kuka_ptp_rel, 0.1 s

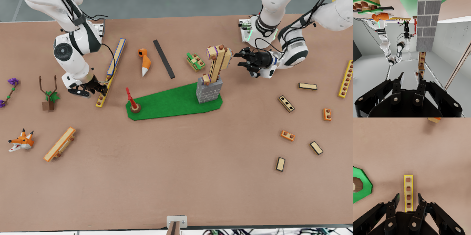R joints 7 -1 14 -159 4 159 32, 354 -389 54, -1 1 -100, -23 -97 -1, 58. L joints 41 28 -22 -162 -80 80 8, 288 311 224, 22 -90 37, 97 24 2, 47. Camera 867 30 1046, -34 -1 -94, 2 100 -2

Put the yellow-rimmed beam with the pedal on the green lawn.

R: PTP_REL {A1 0.04, A2 0.07, A3 -0.01, A4 0.04, A5 -0.07, A6 0.04, A7 0.09}
L: GRIP(46.6)
